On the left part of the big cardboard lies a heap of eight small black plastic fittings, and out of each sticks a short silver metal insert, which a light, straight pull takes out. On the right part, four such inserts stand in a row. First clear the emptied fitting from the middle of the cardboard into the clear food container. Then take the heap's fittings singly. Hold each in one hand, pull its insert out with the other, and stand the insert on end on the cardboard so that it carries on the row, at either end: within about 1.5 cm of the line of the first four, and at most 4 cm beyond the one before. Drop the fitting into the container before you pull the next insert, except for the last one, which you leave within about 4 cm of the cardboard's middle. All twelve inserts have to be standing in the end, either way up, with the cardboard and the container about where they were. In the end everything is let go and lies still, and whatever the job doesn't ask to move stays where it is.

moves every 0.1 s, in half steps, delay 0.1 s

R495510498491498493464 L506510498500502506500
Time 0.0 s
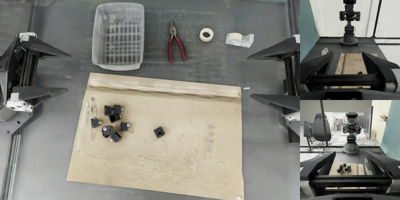C576 R542614289401487502502500600063 L456621295600502496496498400064

R489518494482496488464 L510518494501502513500
R478544488459494469477 L522542486503506527500
R466564482439494454495 L532556478504508540500
R466588475422502437500 L534576468507512553500
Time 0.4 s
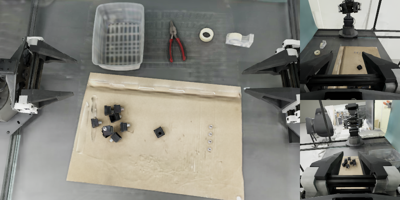C576 R541621288400500501501516599028 L458628294599515495495497400064

R473600472411508427500 L535586464508514562500
R487596469414518425500 L523596462508514566500
R497562477443518448500 L513554475506510541500
R504562479451522445500 L509554475506510541500
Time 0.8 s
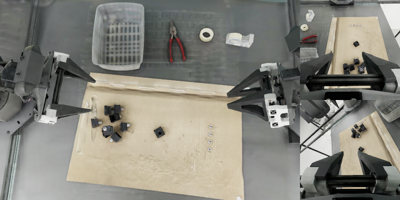C576 R537639283409542495524560576028 L463647289585552490490497401064

R518568480446536434500 L503566471510512550500
R530582474436550420500 L494584466511514563500
R539566475449550426500 L488574470513512557500
R542550480462550436500 L485562476510510550500
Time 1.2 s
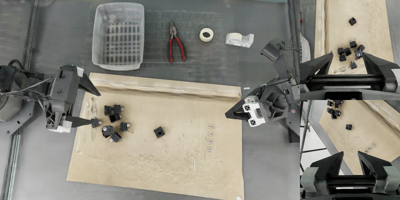C576 R542653280434575494567562541028 L461662285561578489485498401064

R532530489476538454500 L490536482508508534500
R520512492488524470500 L495518487505506522500
R506498498495512487500 L502498490503506507500
R497492499 L506490493
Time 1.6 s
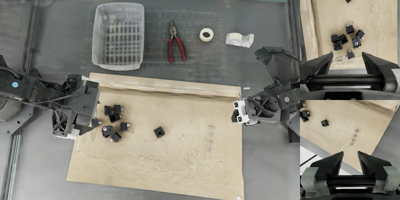C576 R548660278456590494588544516028 L458671283541591491482498402064

R495490498 L510484494
R495492498 L510484494500504496500
R493490499 L511484495500504496500
R496492500 L511484495500504494500
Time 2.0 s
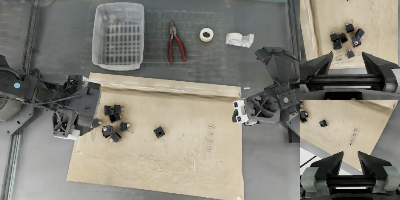C576 R548660278457590494589543515028 L458671283540591491482498402064

R496496500 L507488495
L505490496
L503492497
L502492499
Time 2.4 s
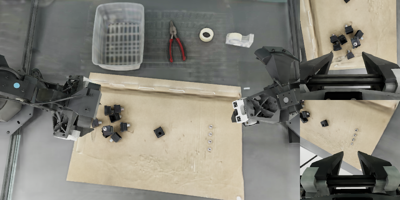C576 R548659278457590494589543515028 L459670282541591491481499402064

L502494499
hold
hold
hold
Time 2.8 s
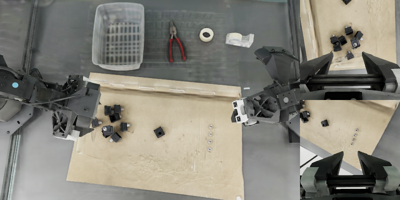C576 R547659278457590494589544515028 L459670282542590491480499402064

L523504497507512506480
L544508492514524512480
L591520484526550526489
L626528475534570535500
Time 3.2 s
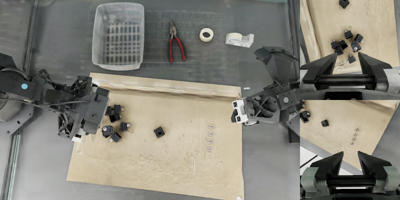C576 R547659278457590494589544515028 L465670281537592491468504405045

L646540471532582541500
L650548470529586544500
L625556473521572539500
L599560478513556531500
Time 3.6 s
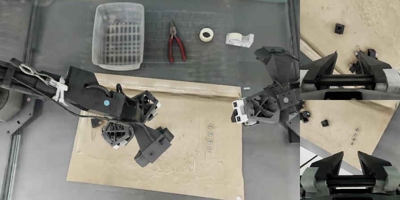C576 R547659278457590494589544515028 L490677276512599497424507435045

L556542488506532519500
L524522494502512510500
L506504500
hold
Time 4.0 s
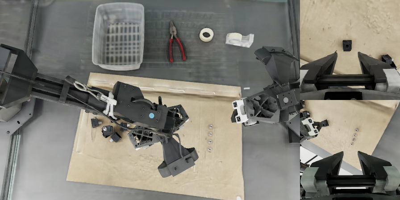C576 R547659278457590494589544515028 L500684273500600500412500452045

L499496498
L497494499
L497496499
L497496499
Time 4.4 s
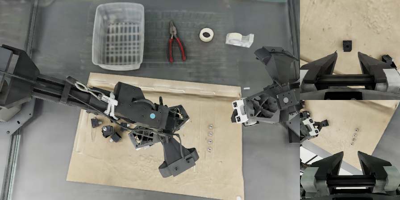C576 R547659278457590494589544515028 L500684273500600500412500452045

hold
L500494500
hold
L502496499
hold
L502496499
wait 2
L498510501500502500500
L495526504502502504500
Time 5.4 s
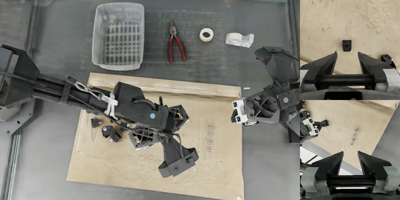C576 R547659278457590494589544515028 L500684273499600500412500452045

L495546504
L494566507500502506500
L493566505499502507500
L494558507
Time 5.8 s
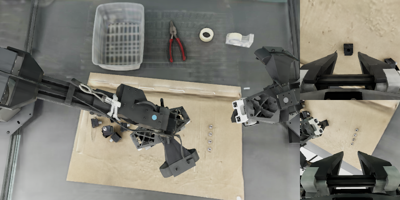C576 R547659278457590494589544515028 L501689273500600500412500453045

L492540508
L490530508
L491522510
L491522510
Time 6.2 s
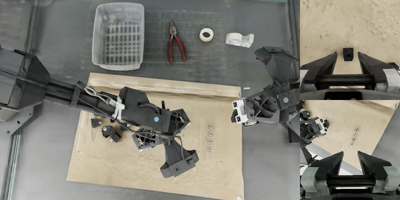C576 R547659278457590494589544515028 L502693273500600499412499453045

L490516508
L494508507
L498504505
hold
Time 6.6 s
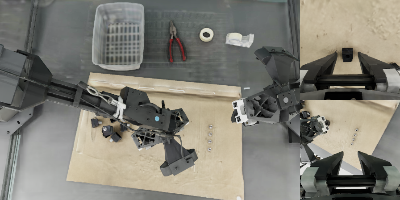C576 R547659278457590494589544515028 L501695274498600500412498453045

L498502501502500499460
L498502501500500500460
L500500500500500500470
L502498499500500500478
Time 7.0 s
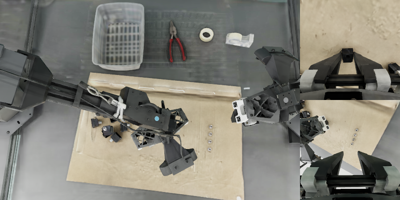C576 R547659278457590494589544515028 L500695274497600500412498453023

L502498499499500498478
L502498499499500498478
hold
hold
L500472500
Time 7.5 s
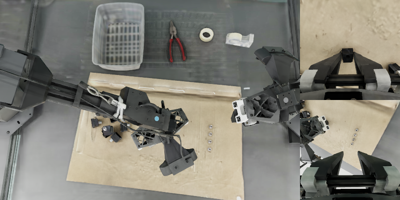C576 R547659278457590494589544515028 L501695274498600500412498453023

L500446500
L500400504499498498490
L509358507500496494490
L504356531501488491490
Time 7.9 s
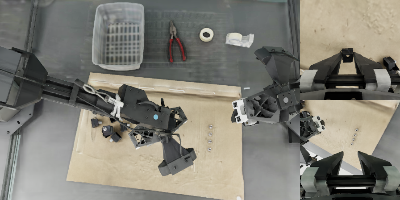C576 R547659278457590494589544515028 L499688274495600500412495453023

L494372552501480491490
L480416593500464489490
L469450622500454489490
L455478647500446489490
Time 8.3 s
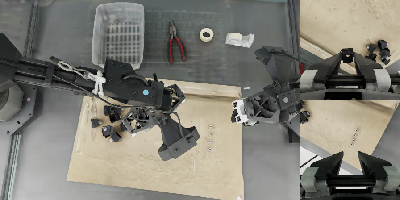C576 R547659278457590494589544515028 L496671285498600500419498441023

L448486656500442489490
L448488661500442489490
L445492659498442490490
L444492656498442490490
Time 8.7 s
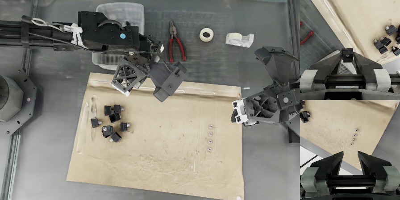C576 R547659278457590494589544515028 L488670313503600500444502417023

L444492656496440491490
L448492645496444491490
L452492639496448491490
L463492609497458493490
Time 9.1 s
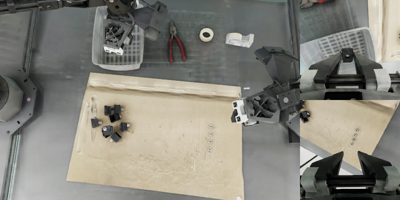C576 R547659278457590494589544515028 L478670340507600500476501403023

L472494583497466493490
L490492548500480494490
L503492527500490496490
L508494510
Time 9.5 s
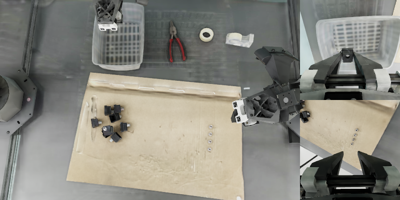C576 R547659278457590494589544515028 L472670354510600499494500400023

L510494504
L510496504
L509496505
L509496505
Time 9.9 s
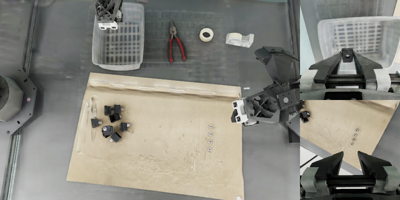C576 R547659278457590494589544515028 L472669354510599500495500400023

L505500502
hold
hold
hold
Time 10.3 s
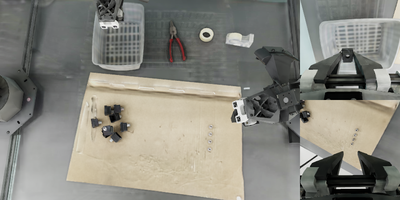C576 R547659278457590494589544515028 L473669355511599500495500400023

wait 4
L498518496
L496536495500502500490
L493566488500504500490
L488588486499506503490
R487500501503494501494 L490582487499506503490
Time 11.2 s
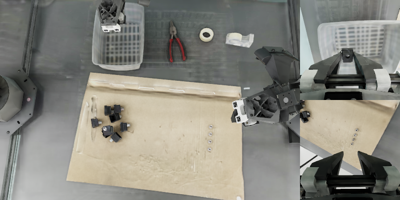C576 R547659278457590494589544515028 L473675355512599501495501400023

R475506502504488500494 L492568490
R440512501509472501500 L491544489
R410512503512462504500 L491526489
R375520502516448506500 L492512490497502503522
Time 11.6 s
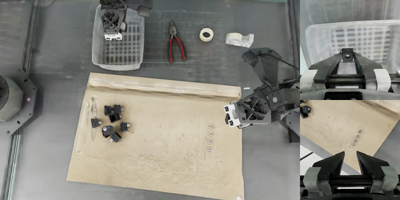C576 R542661277458590493586542528023 L473684355513599501495502400023

R351522502519438509500 L493510488497504503522
R336524501521432513500 L492508490499504503517
R330522504521432513500 L494506492
R330520502521432515500 L498482494
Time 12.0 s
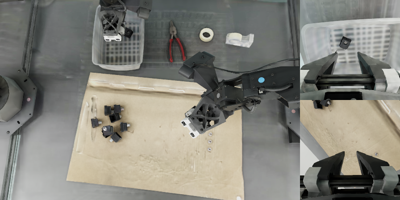C576 R516667277459590487565539566023 L472685354512599500494501400043

R330520502522432517500 L500460496
R332518503520430518500 L501426497
R334512502521432519500 L508392503
R356506504516442517500 L511392506505500496500
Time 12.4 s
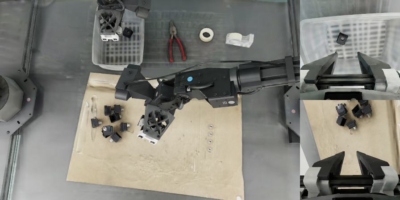C576 R487673277460590481525530592023 L471680352509600498493498400043

R375500502513452516500 L511404506504498494500
R412488502508468514500 L509436505504498494500
R440480501505478513500 L509460505504500494500
R466472501502490510500 L509474505
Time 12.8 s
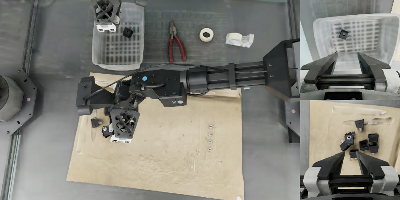C576 R469679277461589478496523597023 L471670353509600498493499400043

R481470501499496507500 L509476505504498494500
R489466500499500507500 L509476505504498494500
R491466504499500507500 L509476505504500494500
R492466501499500507500 L509480505
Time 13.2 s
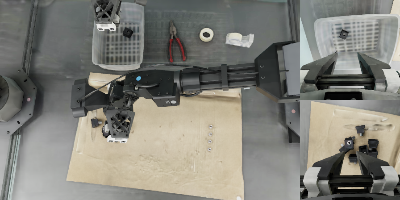C576 R466679277461589477492522597023 L471668353510600498493499400043

R493466503499500507500 L505490502
R494470502500500506500 L503496501
R493470503500502506500
R496474500
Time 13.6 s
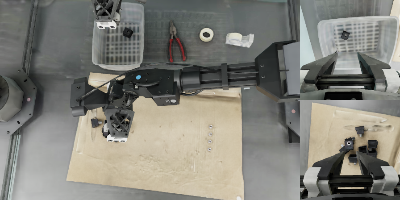C576 R466678277460589477492522597023 L472667353511599499493500400043

R496482500
R498492501
R499496498
hold
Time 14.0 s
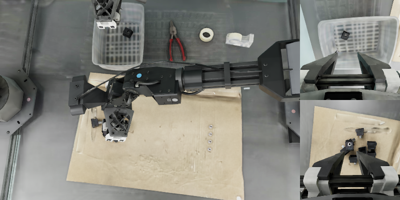C576 R465675277459588477492522597023 L472667353511599500493500400043

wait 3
R494508496
R488520492
R482542488
R478562483
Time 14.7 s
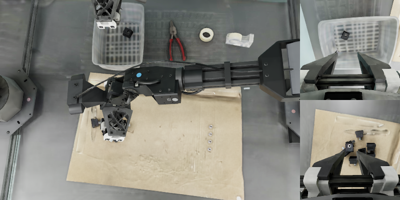C576 R464674278457587477493522597023 L472667353511599500493500400043

R482566484
R488556481
R495540487
R499528492
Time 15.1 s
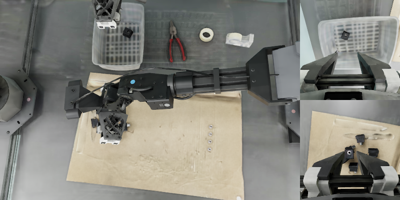C576 R460680276457587477493522597023 L472667353511599500493500400043

R503524492
R504526494
R503524492
R504522494
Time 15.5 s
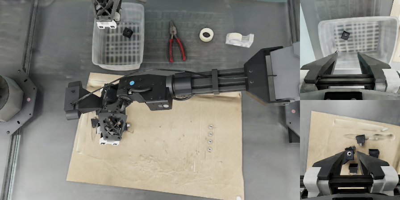C576 R460682276457587477493522597023 L472666353511599500493500400043

R502514495
R501506497
R500502500500498500477
R499498498500498500477
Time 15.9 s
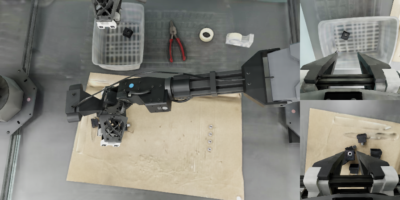C576 R461684275458588477492522597016 L472666353511599500493500400043

R501500502500500500490
R500498500500500500493
R499500503500500500493
R500500500500500500493
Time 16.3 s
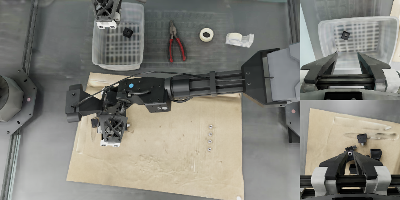C576 R460684275458588477492522597007 L472666353511599500493500400043

hold
hold
R501480502
R500456500
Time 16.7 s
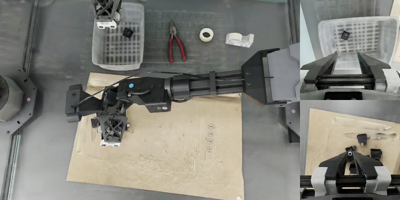C576 R461684275458588477492522597007 L472666353511599500493500400043

R503426503499506503493
R507400506500512504493
R532394519496542510493 L501496493499498498500
R557402533493568514493 L504494483500496496500
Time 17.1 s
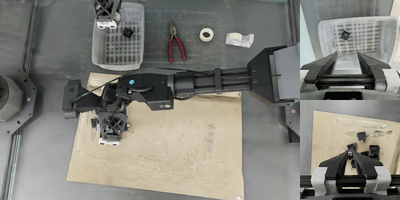C576 R462675276458588479500523597007 L472666353511599500493500400043

R586410544486594523493 L510480452505492485500
R602412553482606529493 L514474420505486476500
R612412555478608540493 L524462381507484465500
R612422555479600543493 L527456358506480458500
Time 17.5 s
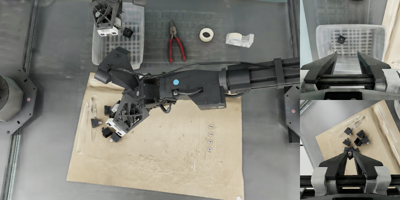C576 R476659284440580502553538576007 L475661345523597505501505400043

R577450535489560531493 L517474402504488472500
R570458532490550532493 L517474400505488470500
R577456539483560537493 L517470391504480464500
R565466531489546531493 L529456356507482454500
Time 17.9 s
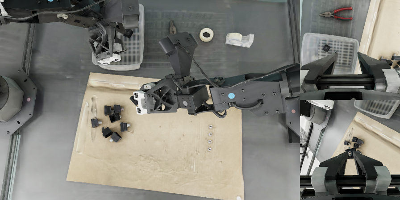C576 R490647292429566523570563535007 L480652325544589512515506401043

R543480519499524518493 L532454343506486452500
R522504510504508505493 L533466367506490456500
R512512508 L534478390508492462500
R506514504505500496493 L532500432510496476500
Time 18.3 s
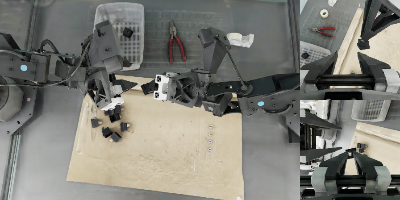C576 R497642295425558532565573519007 L487641299567571519529498404043

R505516502 L530518463511500489500
R505516502 L521530489510500498500
R505516502 L514532503508500503500
R503512501 L508526503506502504500
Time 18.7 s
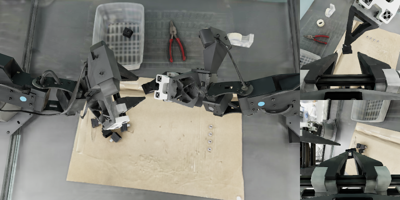C576 R497642296425558533565573520007 L491640292574563523531498405043

R502510499 L505524502504502505500
R502508499 L502524504505500507500
R503508501 L502524504505500507500
R498504501 L502524506505500507500
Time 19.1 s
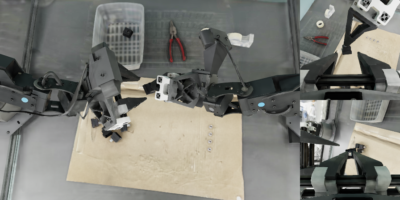C576 R497643296426558533566572520007 L492640292575563523531498405043

R498504501 L502524504505500507500
L501518502
L501512502
L501506502
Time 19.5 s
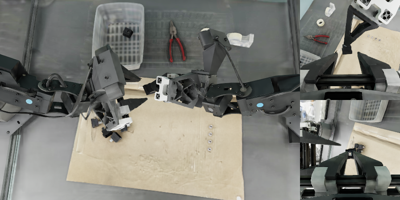C576 R497644296426559533567572520007 L492642292573564524531500405043

L499504503
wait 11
L507504501
L515508505499500498500
L524516510
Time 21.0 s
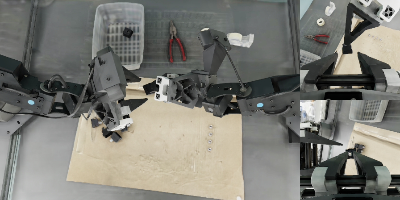C576 R497644296426559533567572521007 L492644292573564524530501405043

L530524514
L527526517
L524520516
L515510511
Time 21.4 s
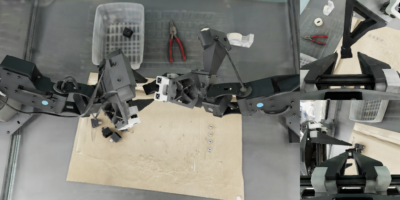C576 R497643296426559533566572521007 L496649294573564523530501405043

L509500507
L505496507
L504496505
L504496505
